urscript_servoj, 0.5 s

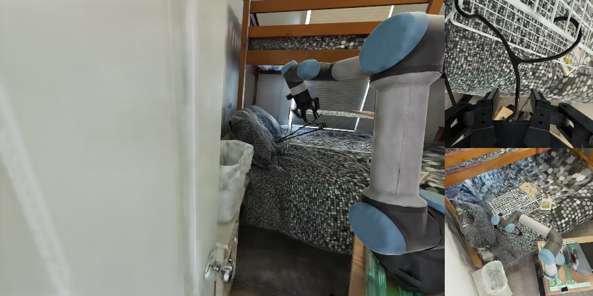R joints -166 -75 80 -88 -122 8, 555 143 343, 4 -54 -84, 13 -83 54, 42. Camera -422 518 500, 94 9 -34, 10 -99 3
servoj([-2.8921, -1.3141, 1.3972, -1.5385, -2.1353, 0.1412])
rq_move(128)

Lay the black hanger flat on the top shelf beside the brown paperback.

servoj([-2.9198, -1.3320, 1.4822, -1.6237, -2.1393, 0.1071])
rq_move(255)
